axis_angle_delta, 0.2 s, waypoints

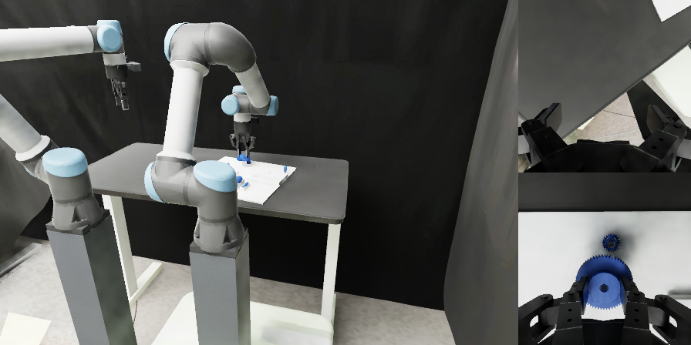R 609 -145 70, 0 0 -100, -20 -98 0, 31. L 330 253 326, 2 1 -100, -67 -74 -3, 85. Camera -807 -576 585, 90 22 -38, 24 -97 -1

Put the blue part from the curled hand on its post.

right position: 0.1 0.2 -0.5; rotation: -0.07 -0.56 0.82 0.2; gripper: 0.0
